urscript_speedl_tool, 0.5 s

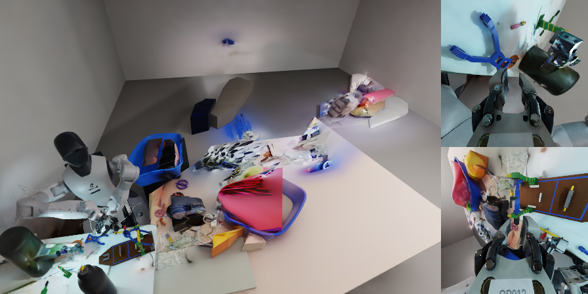R -687 1367 839, 69 72 -9, -71 64 -28, 20. L -921 1511 885, -56 59 -58, -12 -75 -65, 20. Camera 1658, 0 62 78, 100 0 0

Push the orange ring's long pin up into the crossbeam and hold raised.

speedl(in_tool([0.000, 0.000, 0.000, 0.00, 0.00, 0.00]), a=5) # right
rq_move(212) # right
speedl(in_tool([-0.090, 0.010, 0.131, 0.56, 0.52, -1.02]), a=5) # left
rq_move(215) # left
